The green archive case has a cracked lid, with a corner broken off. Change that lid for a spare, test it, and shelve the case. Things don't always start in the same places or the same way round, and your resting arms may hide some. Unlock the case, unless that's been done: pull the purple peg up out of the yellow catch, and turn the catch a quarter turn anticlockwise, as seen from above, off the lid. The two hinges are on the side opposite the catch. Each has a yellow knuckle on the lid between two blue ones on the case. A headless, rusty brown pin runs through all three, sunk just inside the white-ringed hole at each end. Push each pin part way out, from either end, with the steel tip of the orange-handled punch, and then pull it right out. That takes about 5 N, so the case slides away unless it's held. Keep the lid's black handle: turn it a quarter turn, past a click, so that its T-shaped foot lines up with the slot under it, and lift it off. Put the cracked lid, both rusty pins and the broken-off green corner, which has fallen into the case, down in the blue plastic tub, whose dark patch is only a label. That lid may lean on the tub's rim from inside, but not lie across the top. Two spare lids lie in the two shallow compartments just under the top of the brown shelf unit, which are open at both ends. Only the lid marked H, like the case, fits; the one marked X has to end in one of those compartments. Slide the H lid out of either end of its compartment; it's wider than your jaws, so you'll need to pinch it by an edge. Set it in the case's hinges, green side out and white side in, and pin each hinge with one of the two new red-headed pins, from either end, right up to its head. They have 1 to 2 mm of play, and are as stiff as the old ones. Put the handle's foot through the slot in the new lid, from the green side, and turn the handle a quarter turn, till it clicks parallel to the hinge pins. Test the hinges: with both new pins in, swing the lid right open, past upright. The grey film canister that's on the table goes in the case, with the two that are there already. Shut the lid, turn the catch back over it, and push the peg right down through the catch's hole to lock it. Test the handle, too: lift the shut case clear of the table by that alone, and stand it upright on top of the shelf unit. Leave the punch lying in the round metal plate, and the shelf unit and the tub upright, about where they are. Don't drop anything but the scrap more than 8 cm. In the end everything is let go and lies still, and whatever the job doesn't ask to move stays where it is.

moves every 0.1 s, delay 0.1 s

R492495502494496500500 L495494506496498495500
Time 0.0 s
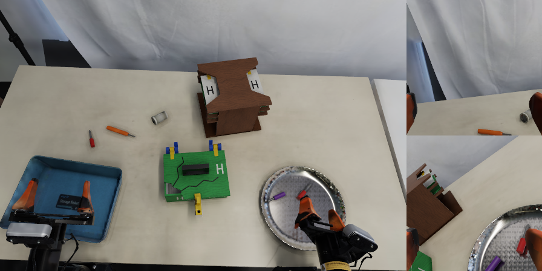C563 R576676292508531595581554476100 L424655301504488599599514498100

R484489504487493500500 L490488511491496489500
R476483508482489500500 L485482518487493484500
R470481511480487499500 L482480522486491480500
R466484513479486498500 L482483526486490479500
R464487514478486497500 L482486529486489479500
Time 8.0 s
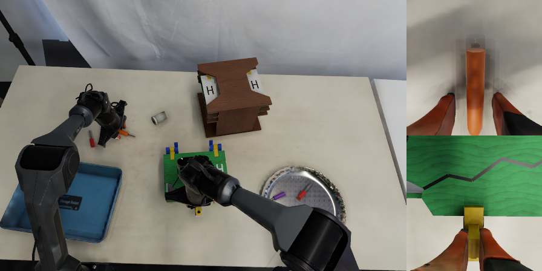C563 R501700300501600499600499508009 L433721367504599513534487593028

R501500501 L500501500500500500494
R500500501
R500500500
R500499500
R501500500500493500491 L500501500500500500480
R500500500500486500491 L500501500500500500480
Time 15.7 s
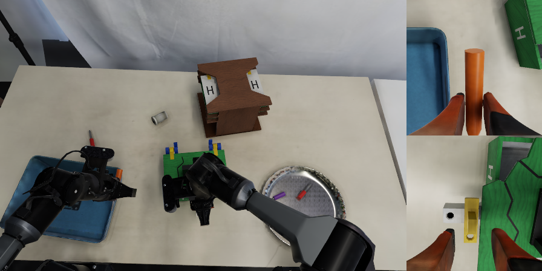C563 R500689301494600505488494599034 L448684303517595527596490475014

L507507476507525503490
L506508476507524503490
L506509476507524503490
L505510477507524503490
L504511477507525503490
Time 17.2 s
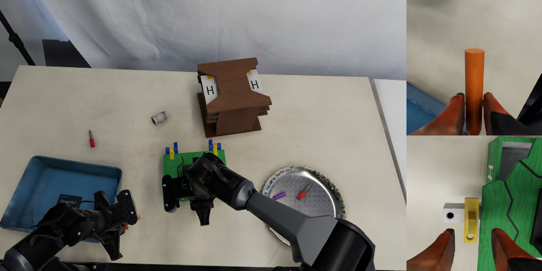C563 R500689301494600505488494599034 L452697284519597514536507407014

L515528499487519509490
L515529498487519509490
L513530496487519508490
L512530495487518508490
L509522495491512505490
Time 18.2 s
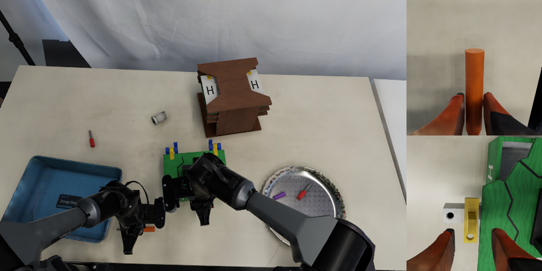C563 R500689301494600505488494599034 L458713284500599487501487401014

L501515495
L499514493
L499514493497500501490
L498513493497500501490
L499513493
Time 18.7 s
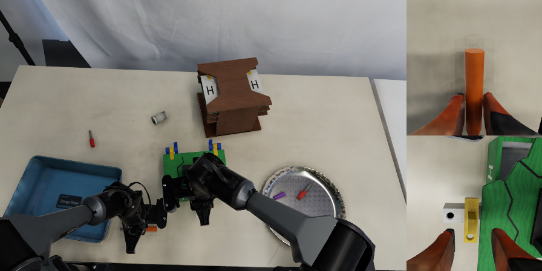C563 R500689301494600505488494599034 L459717284501599488500488401014

L498514493
L498512493497500501490
L498509493
L498507493
L498507492497500501490
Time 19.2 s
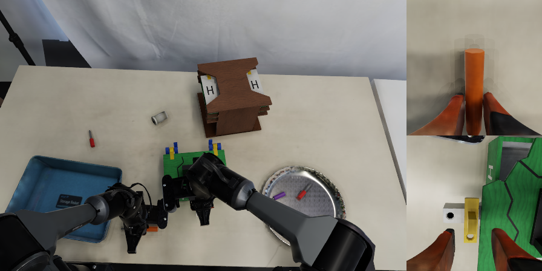C563 R500689301494600505488494599034 L459719285501599488500488401014

L498506492497500501519
L498506492497499501519
L498505494498499501515
L499503497
L499502499
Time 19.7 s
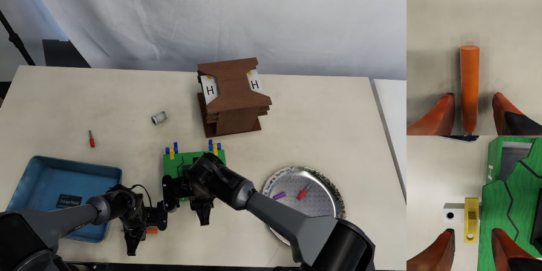C563 R500689301494600505488494599034 L459721283500599486501486401031

hold
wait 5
L500490500
L500481500
L500469502
L499460505502500500500
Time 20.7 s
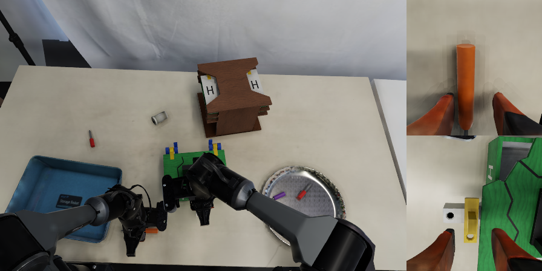C563 R500689301494600505488494599034 L459718282500599485501485401031

L496467519507497501500
L492477532512494502500
L490488543516491503500
L490493549518491502500
L493496546518492501500
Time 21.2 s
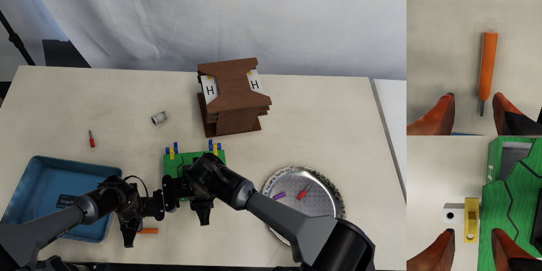C563 R500689301494600505488494599034 L457710290498600495507495400031

L494496548518492500500
L494496549518492499500
L495496547517492499500
L496494548518493498500
L496493550519493497500
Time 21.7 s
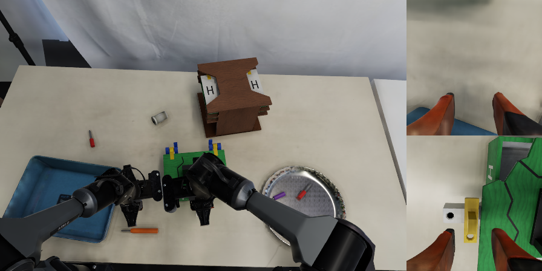C563 R500689301494600505488494599034 L454710307498599516518516403031

L497492548518494496500
L499490549518494494500
L500488550518495493500
L501488546517496493500
R486505497499501502500 L504487547517497491468
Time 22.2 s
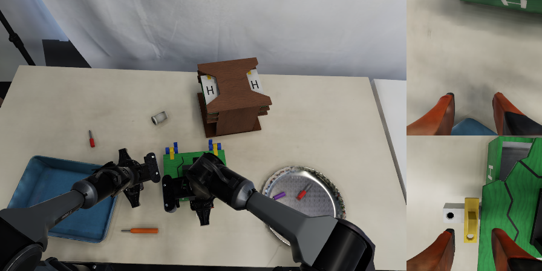C563 R500689301494600505488494599034 L453709323502593537529535411031

R473511494499502504500 L507486549518498488468
R471512493499502504500 L507486542515499489482
R465515490499502505500 L509485539514500488500
R461516489499502506500 L509484538513500487500
R460516489499503507500 L509484537513501487500
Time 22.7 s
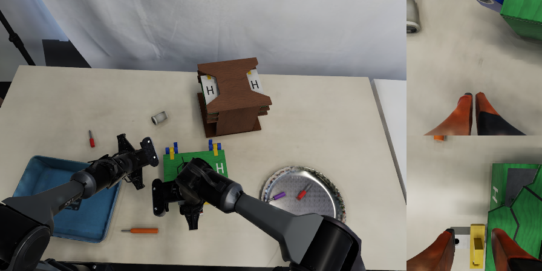C563 R492693298490599504490495599034 L456707338514584553537545419000

R460518487498503507500 L508481537514501485500
R459518485498504507500 L507480536514501484500
R461518485498504507500 L507480533512502484500
R461518483498504507500 L510480529511504484500
R461519482498504507500 L510480525510505484500
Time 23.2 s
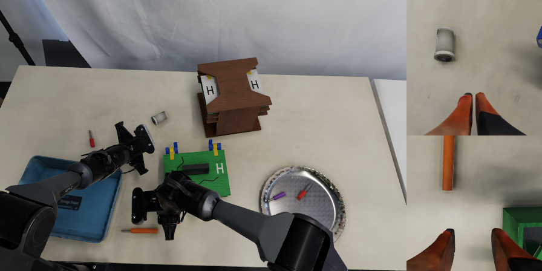C563 R477700293482598502495497600034 L458703350529571564546549426000

R463518482498504506500 L510480522509505484500
R464518481497504506500 L513481516507507482500
R464518480497504506500 L515482512504509479500
R474513485498503505500 L517484504500511477500
R485508492499502503500 L517486497498513477500
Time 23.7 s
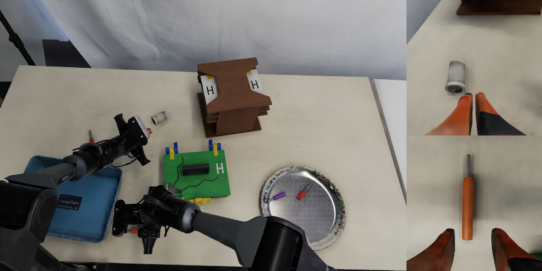C563 R464707285475597500500500600034 L462699356549557566552541425000

R493503498 L516489489494514479500
R495502500 L515490485492514480500
R495502500 L511492482490513482500
R496502500 L508493483491511485500
R497502500 L506494485492509489500
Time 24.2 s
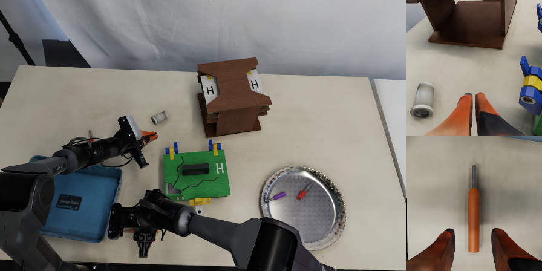C563 R462708284474597500501501600034 L468698351573547549547518413000

R498501500 L504494490495507492500
L502494492496505494500
L501495493496505495500
L501495493496505495500
L501495493496505495500
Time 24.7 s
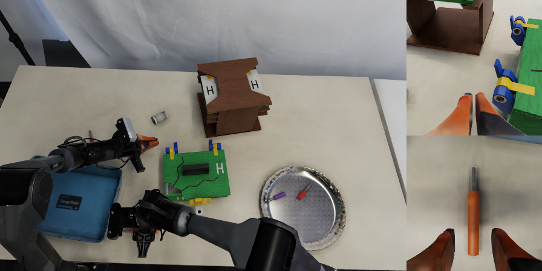C563 R461708284474596500501501600034 L469697346581544539541505409000

L501495493496504495500
L500495496498503496500
L500495499
L499495501
L499496502
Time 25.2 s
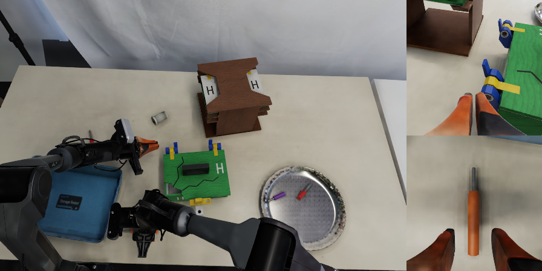C563 R461708284473596500501501600034 L469697343584542534538498408000

L499496502
L499496502
L499496502
L500497501
hold
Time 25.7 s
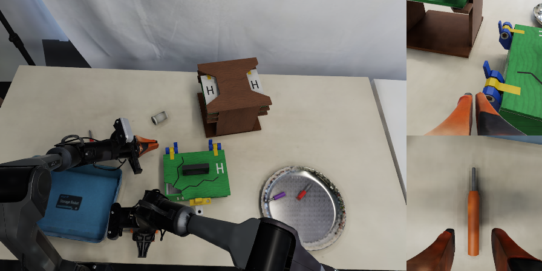C563 R461708284473596500501501600034 L469697344585541534538498407000

hold
hold
R498511500
R495521500501499500500
R495528500
R496529499
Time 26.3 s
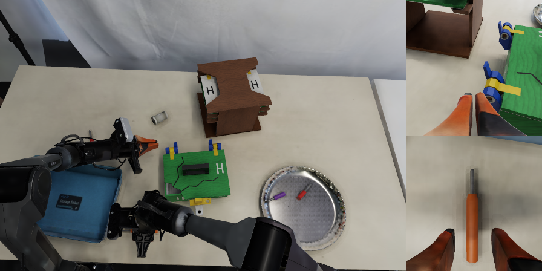C563 R460712285473596500502500600034 L469696344585541533537498407000

R500526499
R502522499
R503517499
R503513498
R503509498
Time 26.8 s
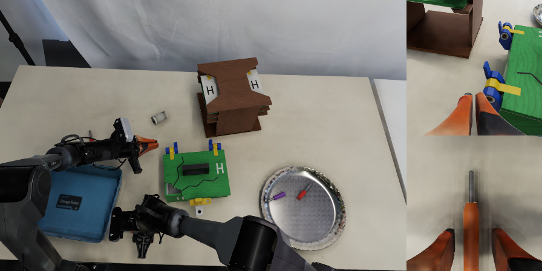C563 R459720285473596501502500600034 L469696344585541533537498407000

R504506498
R504504498499499499495
R504503498499499499495
R504503499
R505504500
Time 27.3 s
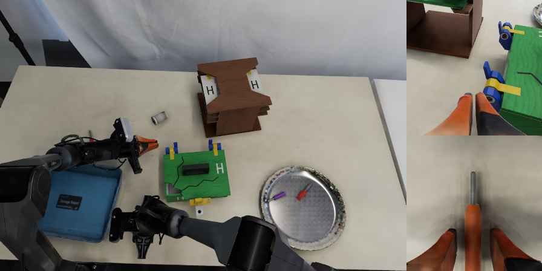C563 R458721284472596500501500600030 L469696344585541533537498407000

R505503500
R503502500
R501501501500500500489
R501501501500500500489
R501500501500500500494
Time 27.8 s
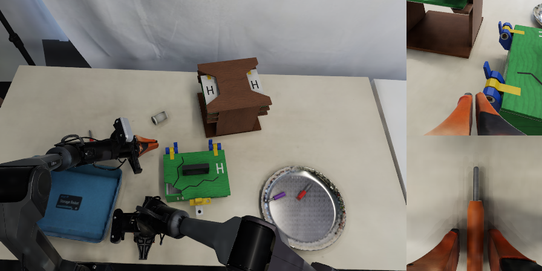C563 R459722284473596499500501600023 L469696344585541533537498407000

hold
hold
hold
R501500501501500500480
R501500501501500500480
R501500500500500500487
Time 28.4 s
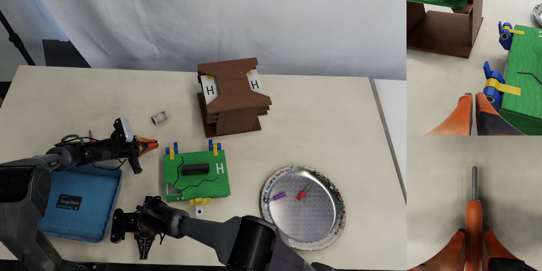C563 R459722284473596499501501600013 L469696344585541533537498407000

R500500500500500500487
R500501500500500500487
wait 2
R501488500
R501476500
R501467499
R498461499
R496469500
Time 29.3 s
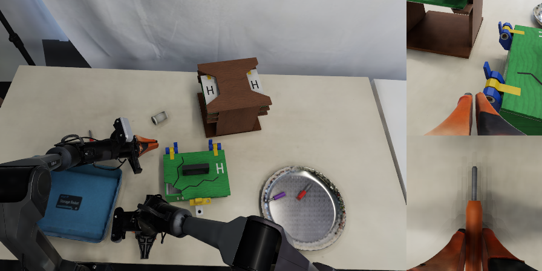C563 R461717284474597499500501600013 L469696344585541534537498407000

R495480500
R496488500
R496491500
R496491500
R496491500
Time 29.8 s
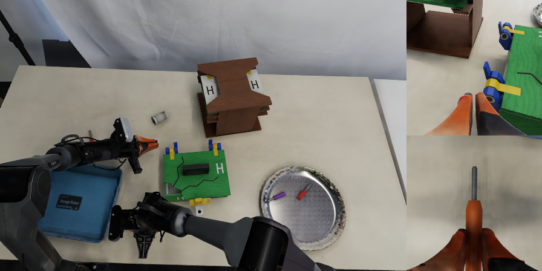C563 R461713284474597499500501600013 L469696344585541534537498407000

R496491500
R496493499
R498497499
hold
hold
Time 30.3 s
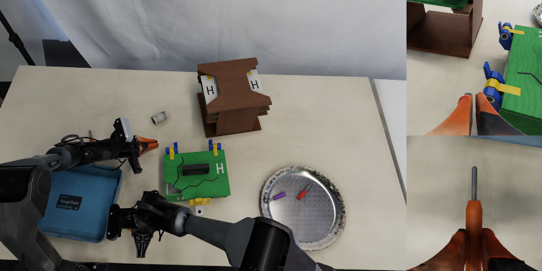C563 R460711284473596500501501600013 L469696344585541534537498407000

hold
R511491504501500499490
R521482510502499499490
R529479514
R534479518503499498490
R536481518503499498490
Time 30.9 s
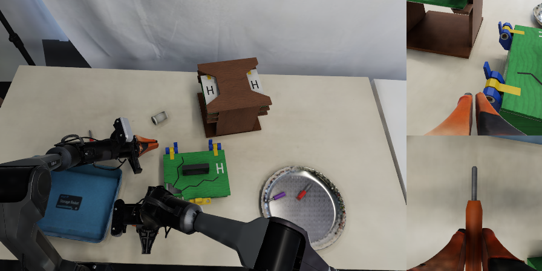C563 R465704287472596501501499600013 L469696344585541534537498407000

R538481518503499497490
R528488513502499498490
R525491519503498497490
R525492526504497497490
R528490532504497496490
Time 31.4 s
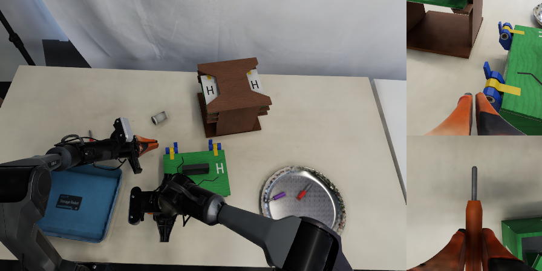C563 R476696294473596505500494600013 L469696344585541534537498407000

R521493524503498497490
R520494525503498497490
R519492529503497497490
R522489536504497497490
R518491529504498497490
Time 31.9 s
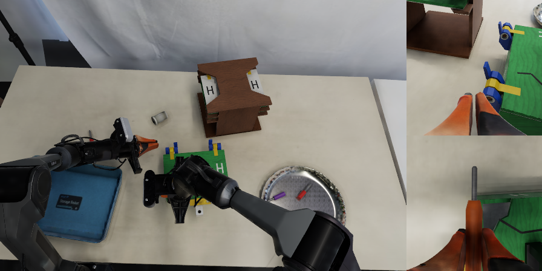C563 R485692305477597509497490599013 L469696344585541534537498407000

R520492528504498497490 L508499493499503503500
R523492529503497496490 L516499487498506506500
R527490534503497496490 L522499482497508508500
R522492527503498496490 L518502485498506507500
R518497529503498496490 L514504488498505507500
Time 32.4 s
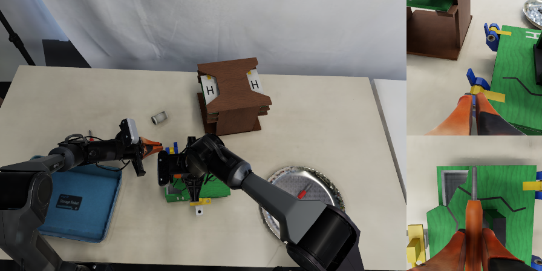C563 R494688317480597513494485599013 L474695340585545528532499405000

R516501533502498496490 L512507489499504507500
R517503539502498495490 L513508488498504507500
R514510542501498495490 L508511492499503505500
R511515542501498495490 L503514495499501503500
R507518540500498495490 L500516498
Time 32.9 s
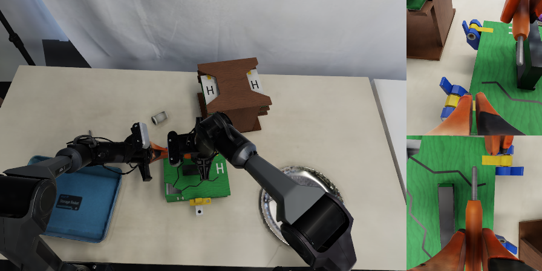C563 R500687332484597517491482598013 L479696336583551522526500403000

R505515529500498496490 L500516498
R505517522499498496490 L499518498498499503500
R505518517498499497490 L498519497497499503500
R504519515498499497490 L498519497497499503500
R504519510497499497490 L497519497497499503500
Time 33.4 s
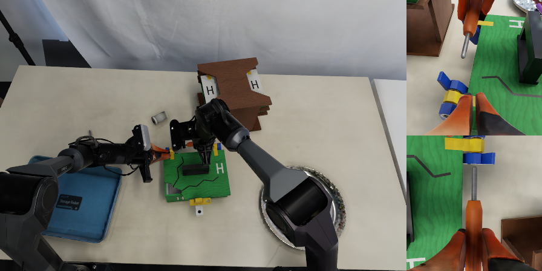C563 R501692343488598517489482598013 L478698335582552522525501403000

R502518505497499497490 L497518497497499503500
R502516502497500498490 L497517496497498503500
R502514501498500498490 L497516496497498503500
R501514501 L498515497497499503500
R501514501498500498490 L498515497497499503500
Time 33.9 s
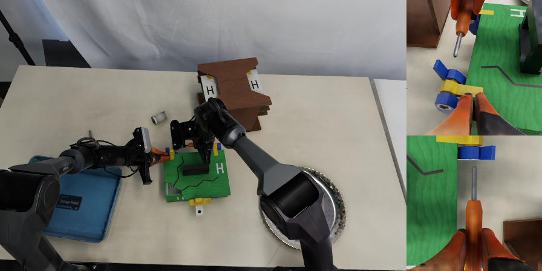C563 R501697344490598514488485598013 L477701335581554522526501403000

R500515501497500498490 L498515497497499503500
R500514501 L498515497497499503500
R500510500 L498515497497499503500
R500507500 L498515497497499503500
R500505499 L498515497497499503500
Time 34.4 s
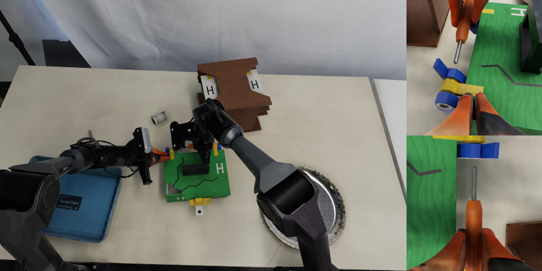C563 R501700344491599513488486598013 L477702335581555522526501403000

R501505499 L498514497497499503500
R501506499 L498513496497500503500
R501505499 L498513496497500503500
R501504499 L498512496497500503500
R500502499 L498512496497500503500
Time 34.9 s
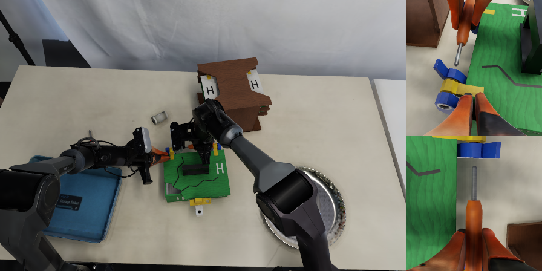C563 R501701344492599512488487598013 L478702335581554522526501403000

L498512496497500503500
L498512496498500503500
L498512496498500503500
L498512496497500503500
L498512496497500503500
L498512496497500503500
R499501500 L498512496498500503500
R497502500500500502490 L498512496498500503500
R496502499 L498512496497500503500
R495502499499500502490 L498512496497500503500
R494502499 L498512496497500503500
R493501499500500503490 L498512496498500503500
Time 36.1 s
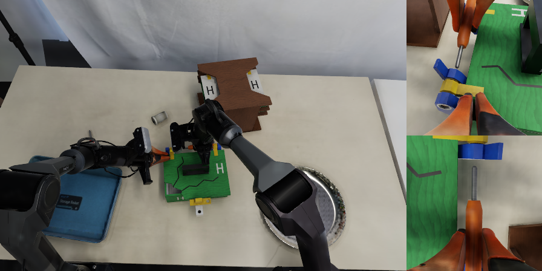C563 R501702344492599511488488598013 L478702335581554522526501403000

R492499499 L498512496498500503500
R491498499 L498512496497500503500
R491499499 L498513496497500503500
R491498499500500503490 L498512496497500503500
R491498500500500503490 L498512496498500503500
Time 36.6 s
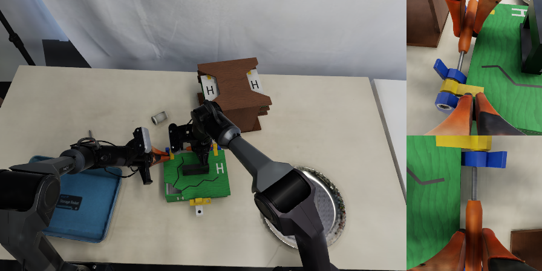C563 R500702344491599511487488598013 L478702335581554522526501403000

R491498500500500503490 L498512496497500503500
R491498499 L498512496497500503500
R492498499 L498512496497500503500
R492498500 L498512496498500503500
R493498500 L498512496498500503500
R493498500 L498513496497500503500
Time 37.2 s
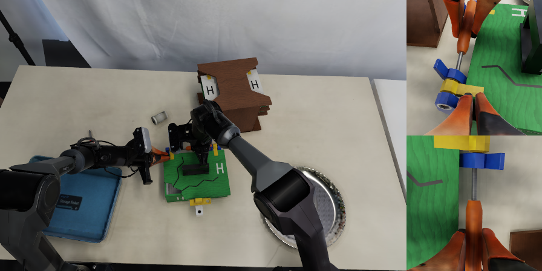C563 R500702344490599511488488599013 L478702335581554522526501403000

R494498500 L498512496497500503500
R494497500 L498512496497500503500
R494497500 L498512496497500503500
R495498501 L498512496498500503500
R495498501 L498512496498500503500
R495498500 L498512496498500503500
R495498500 L498512496497500503500
R496498500 L498512496497500503500
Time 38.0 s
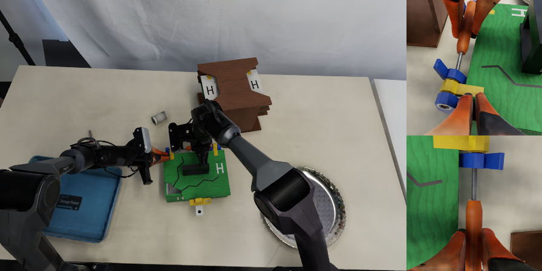C563 R500702344490599510488489599013 L478702335581554522526501403000

R496498500 L498512496497500503500
R496498500 L498512496498500503500
R496498500 L498512496498500503500
R496498500 L498512496497500503500
R497498500 L498512496497500503500
R497499500 L498512496497500503500
R498499500 L498512496498500503500
L498512496498500503500
L498512496497500503500
L498512496497500503500
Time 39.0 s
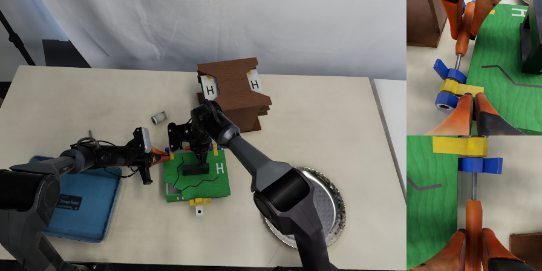C563 R498702344489599511488488599013 L478702335581554522526501403000

L498512496497500503500
R505500500 L498512496498500503500
R505500500 L498512496498500503500
R503501500499499501490 L498512496497500503500
R501502500499499504490 L498512496497500503500
R498503500499499506490 L498512496497500503500
R496503500499498507490 L498512496498500503500
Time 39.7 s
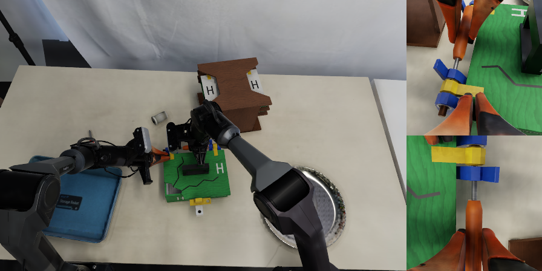C563 R497703344485598511489488599013 L478702335581554522526501403000

R495503499499498506490 L498512496498500503500
R496502499499498504490 L498512496497500503500
L498512496497500503500
L498512496497500503500
L498512496498500503500
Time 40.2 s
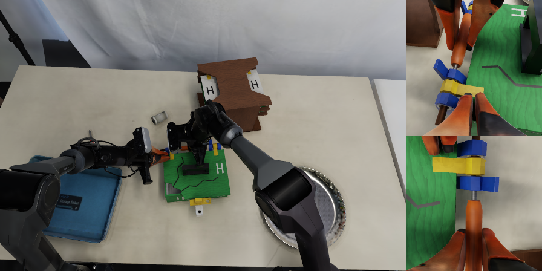C563 R495703344479597509488488599013 L478702335581554522526501403000

L498512496498500503500
L498512496498500503500
L498512496497500503500
L498513496497500503500
L498512496497500503500
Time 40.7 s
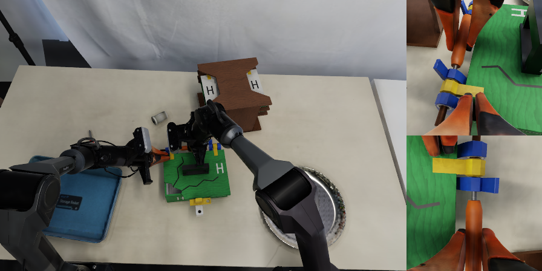C563 R495704344478597509487488598013 L478702335581554522526501403000

L498512496497500503500
L498512496497500503500
L498512496498500503500
L498512496498500503500
L498513496498500503500
R504499500501501497490 L498512496497500503500
R507497500503502494490 L498512496497500503500
R508497500503503493490 L498513496497500503500
R510496500502502493490 L498512496497500503500
R515496501501501493490 L498512496498500503500
R519495502501501492490 L498512496497500503500
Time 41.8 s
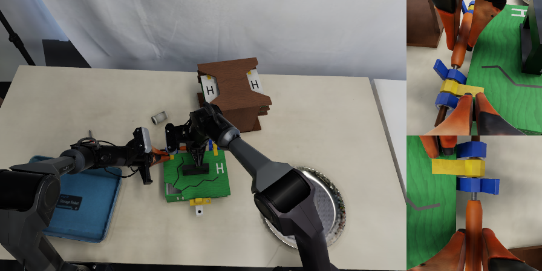C563 R495703344482598512489486598013 L478702335581554522526501403000

R521495503501501492490 L498512496497500503500
R523494504501501492490 L497512496497500503500
R523494503500501491490 L497512496498500503500
R524493503500501491490 L497512497498500503500
R523491503500501491490 L497512497498500503500
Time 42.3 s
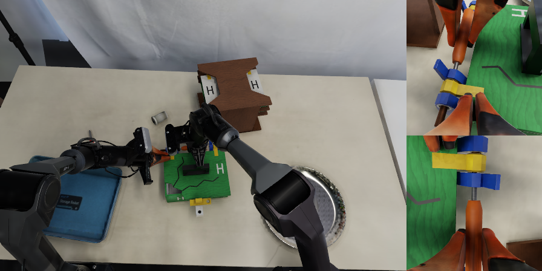C563 R496702344486598514487485598013 L478702335581554522526501403000

R522490503501501491490 L497512496497500503500
R520487503502501490490 L497512496497500503500
R519484503503502490490 L497512497497500503500
R518481503503502492490 L497512497498500503500
R515480503503501495490 L497512497498500503500
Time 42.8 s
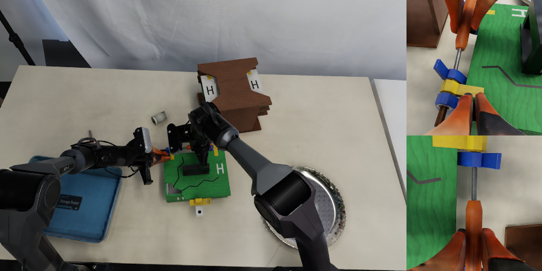C563 R500699344494599515486484598013 L478702335581554522526501403000

R515481504503501497490 L497512497498500503500
R516484504502502498490 L497512496497500503500
R526489507501501499490 L497512496497500503500
R535495509500500501490 L497512497497500503500
R548503513499499503490 L497512497498500503500
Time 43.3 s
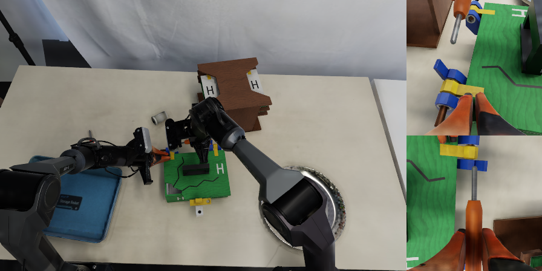C563 R500689343489597520485479596013 L478702335581554522526501403000

R554507515499499505490 L497512497498500503500
R557508515500498506490 L497512497498500503500
R556514513500499505490 L497512496497500503500
R554520511500500505490 L497512496497500503500
R553525509500501504490 L497512497497500503500
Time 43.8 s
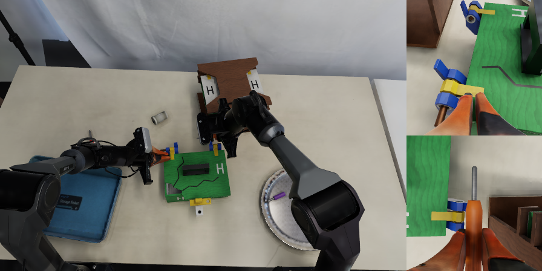C563 R516688347476595521485475596013 L478702335581554522526501403000

R540521505 L497512497498500503500
R540523503499502500490 L497511497498500503500
R540525502499503500490 L497512497498500503500
R542527501498503500490 L497512497497500503500
R538524500498502500490 L497512496497500503500
